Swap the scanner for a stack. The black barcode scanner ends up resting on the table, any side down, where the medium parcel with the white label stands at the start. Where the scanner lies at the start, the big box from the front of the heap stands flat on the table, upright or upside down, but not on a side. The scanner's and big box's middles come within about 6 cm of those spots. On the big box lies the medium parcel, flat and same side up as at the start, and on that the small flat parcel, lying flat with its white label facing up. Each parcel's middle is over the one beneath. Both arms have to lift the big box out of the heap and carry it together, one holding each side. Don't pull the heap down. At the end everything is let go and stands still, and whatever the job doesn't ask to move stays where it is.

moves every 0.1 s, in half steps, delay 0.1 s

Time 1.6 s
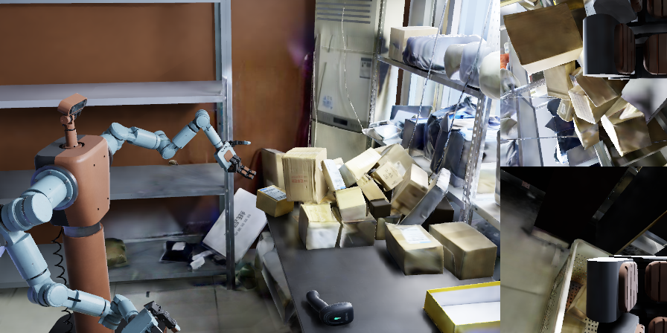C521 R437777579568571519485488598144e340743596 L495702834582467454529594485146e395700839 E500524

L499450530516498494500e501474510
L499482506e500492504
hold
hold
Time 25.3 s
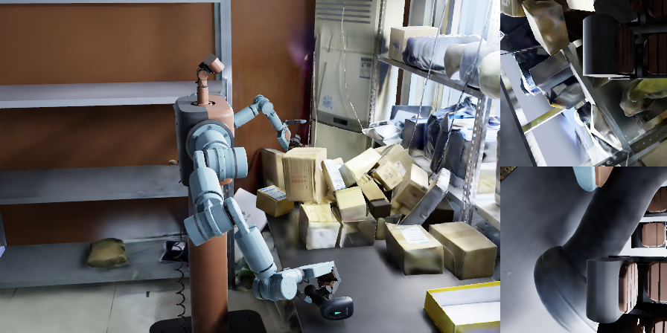C521 R550737582519593469409504458031e485644539 L569692886592469478533594506146e461674854 E500550

R498476500502504492490
R500480500506508483490
R502484500508512473490
R496496501505506487490
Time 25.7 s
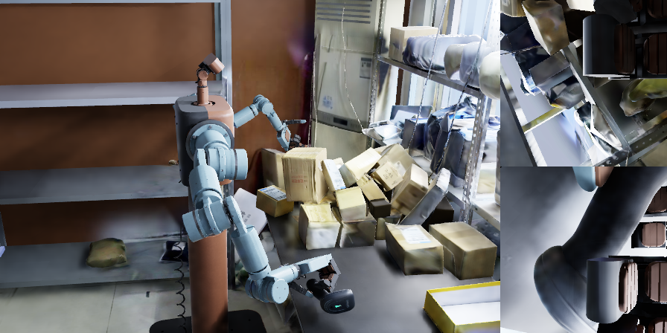C521 R551731582529591470409518463031e484644539 L568692886592469478533594506146e461674854 E500550

R496502501
hold
hold
hold
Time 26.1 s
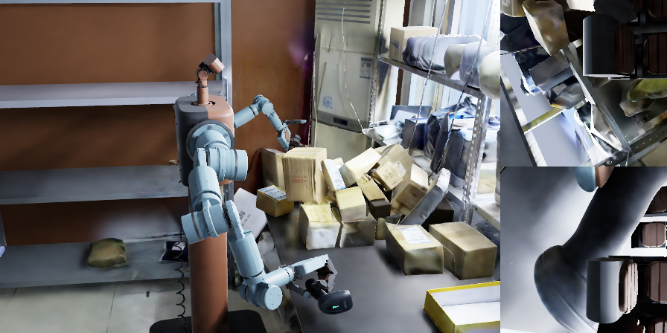C521 R550732582531591471408520465031e483646539 L569692886592469478533594506146e461674854 E500550

R501500504500502498490e500504500
R503498515503504497490e500510502
R505496532508506493490e499520504
R508494547510508490490e499532506
R508494557514512491490e498538508
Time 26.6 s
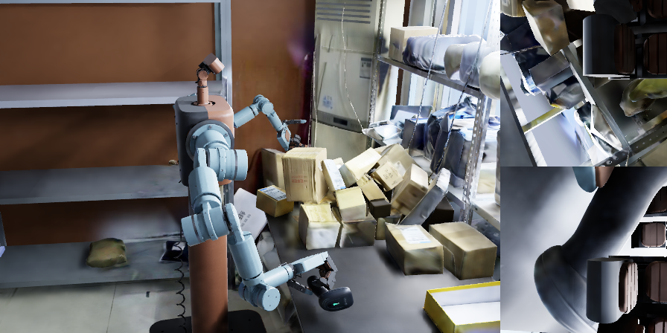C521 R551731586535590472408526469030e483649540 L569692886592469478533594506146e461674854 E500550

R508492565516516491490e499546512
R510490570516520493490e501550516
R507490571515522495490e500554520
R503492572515522497490e501558525
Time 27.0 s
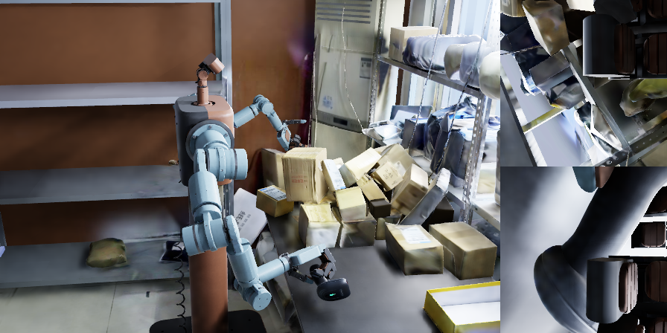C521 R554729600537590476407535485030e483660543 L569692886592469478533594506146e461674854 E500550

R498496573516524503490e504560529
R495498572514524509490e505560534
R488500573512520513490e507558536
R480502573509516516490e508556541
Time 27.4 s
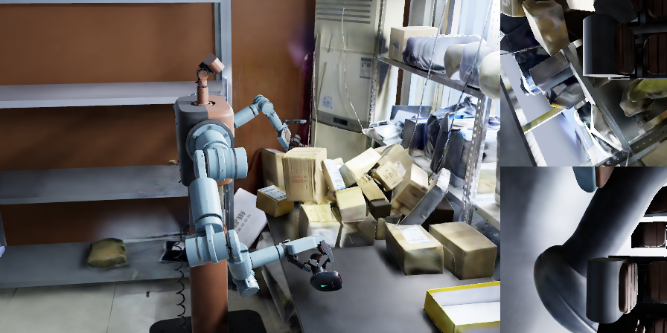C521 R553728614530593477406532506030e484673549 L569692886592469478533594506146e461674854 E500550

R474504572506514518490e507554542
R470506571506510522490e509550545
R466506570503504523490e509542543
R463504568502500521490e508538541
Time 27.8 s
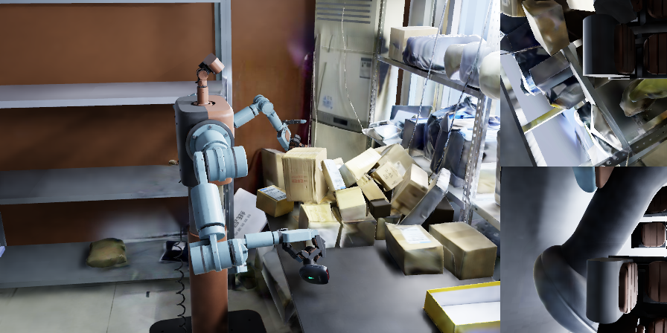C521 R548730629514596477403518516030e485684558 L569692886592469478533594506146e461674854 E500550

R464502562502498521490e508532539
R466500554500494518490e507526532
R472498543501494515490e505518526
R479498532500496510490e504514521
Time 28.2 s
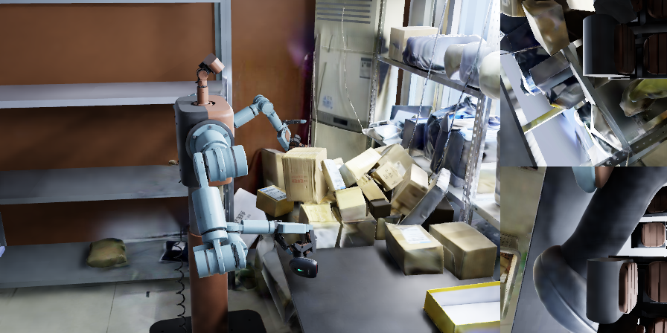C521 R540731641500597476401503513030e487690565 L569692886592469478533594506146e461674854 E500550

R488498520e503508513
R496498507e502502502
hold
hold
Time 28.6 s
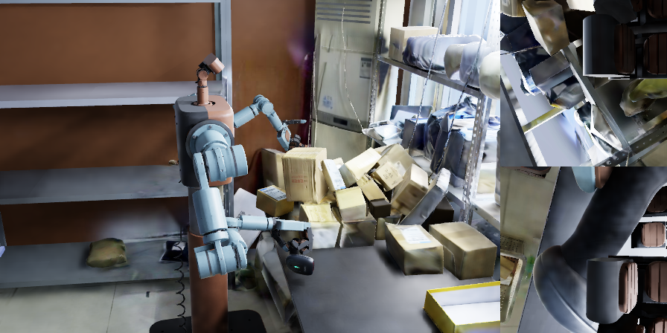C521 R538731644497597476401500512030e487693569 L569692886592469478533594506146e461674854 E500550

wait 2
R504502511498498500490
R508506522494498499490
R509506524494500499490
R511504527494500499490
R511504527492500498490
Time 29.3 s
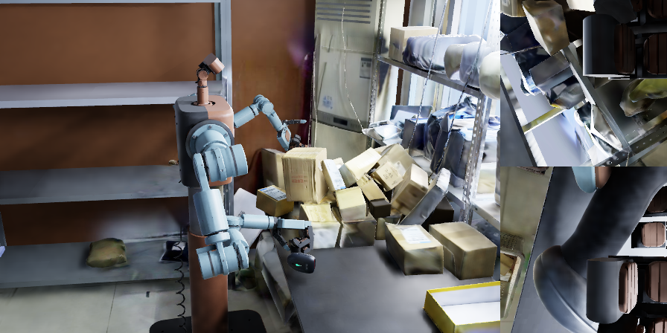C521 R539732648498596471401501511030e489695573 L569692886592469478533594506146e461674854 E500550

R511506527494500499490
R506504518
R505508513496500499490
R506514518
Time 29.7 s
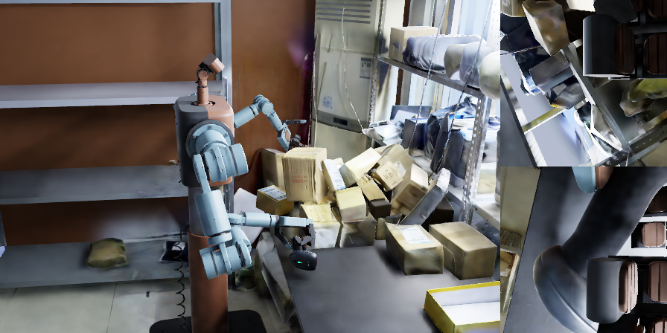C521 R541733653499595467401503511030e490698579 L569692886592469478533594506146e461674854 E500550

R508516520496500499490
R506510511
R501514504
R500524502
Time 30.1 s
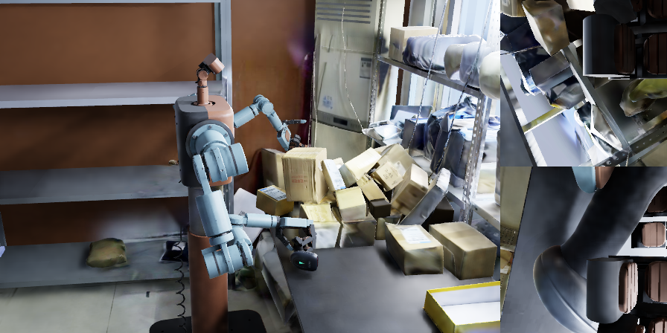C521 R542736656499594465401503511030e491700583 L569692886592469478533594506146e461674854 E500550

R500522500
R500522498
R500526500
R500516500
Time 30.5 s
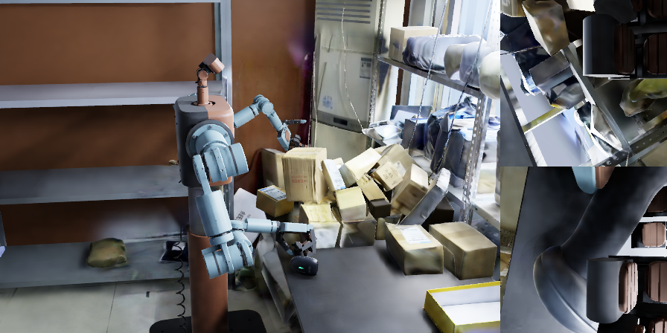C521 R543741656500594465401504511030e491700583 L569692886592469478533594506146e461674854 E500550

hold
hold
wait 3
R500500500500500500540
R500500500500500500540
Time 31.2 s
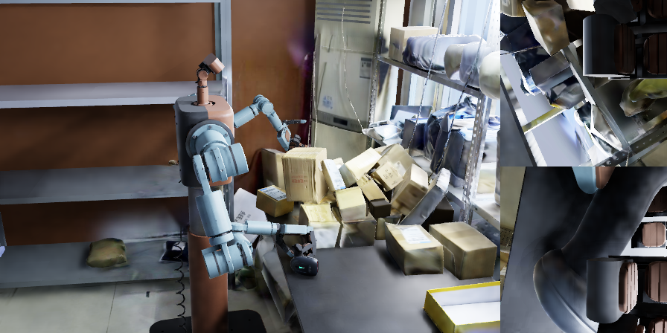C521 R543743656500594465401504511031e491700584 L569692886592469478533594506146e461674854 E500550

R500500500500500500537
R500498500500500500515
R500498500500500500508
R500500500500500500505
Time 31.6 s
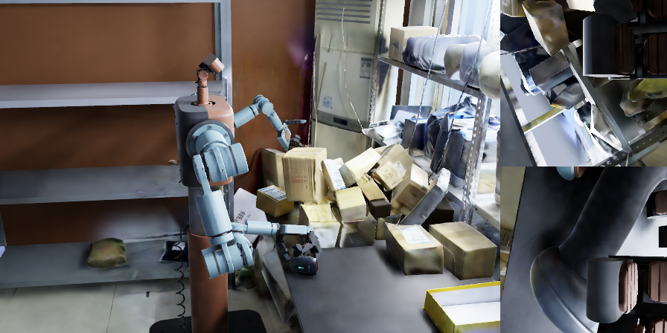C521 R543743656500594465401504511067e491700584 L569692886592469478533594506146e461674854 E500550

R500500500498500500505
R500498500500500500505
R500496500500500500505
R500496500
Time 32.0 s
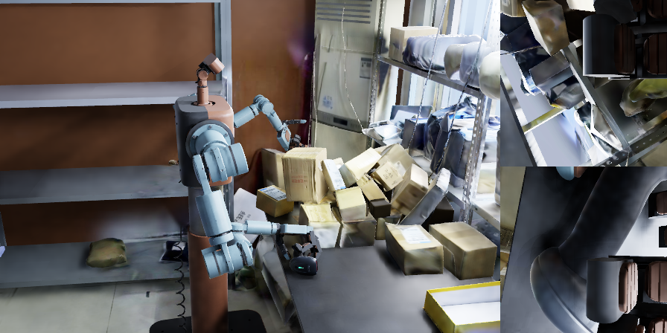C521 R543743656500593464401504511068e491700584 L569692886592469478533594506146e461674854 E500550

R500484500
R500474500
R502472502
R502472502
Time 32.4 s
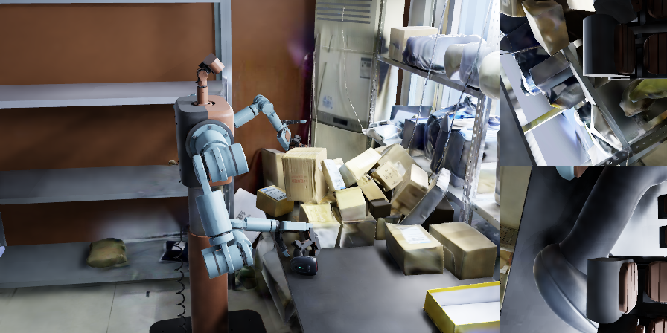C521 R542739656500593464401504510072e491700584 L569692886592469478533594506146e461674854 E500550

R500476500
R502478502505498497500
R503474505507496495500
R503472503505496495500
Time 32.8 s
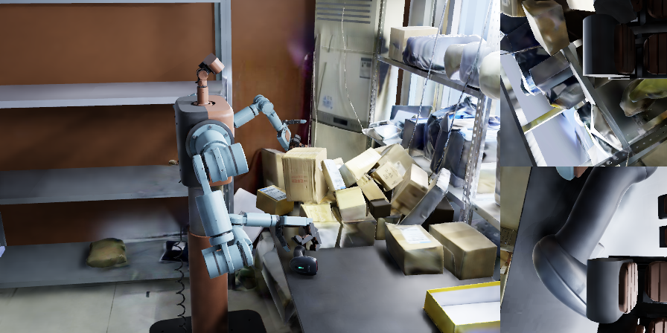C521 R542734657501594466401505510072e491700583 L569692886592469478533594506146e461674854 E500550

R505474505505498495500
R505474505505498495500
R503480503505498495500
R503482503505496495500
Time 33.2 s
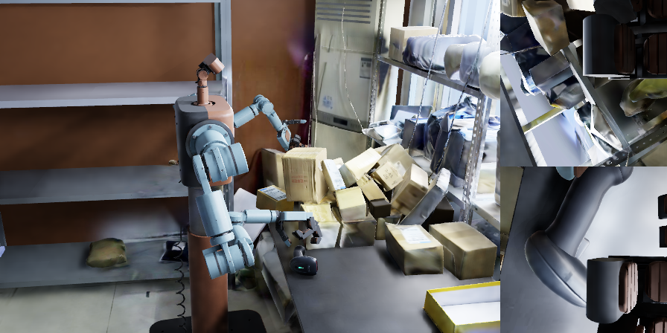C521 R543729658505595470401508508072e492699581 L569692886592469478533594506146e461674854 E500550

R505476505506496493500
R507474506508496491500
R507474508508494491500
R507474506506496491500
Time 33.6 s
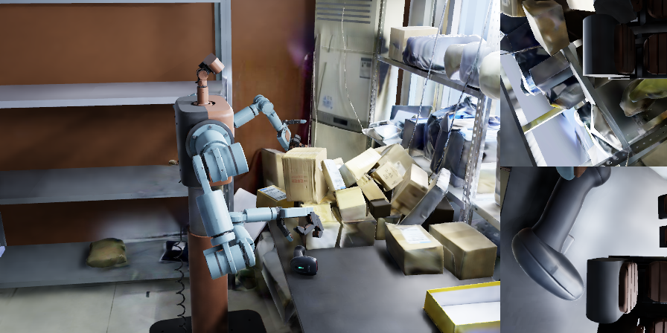C521 R545723659512596476401513506072e493697579 L569692886592469478533594506146e461674854 E500550

R507476506508496493500
R503486503
R500496500
hold
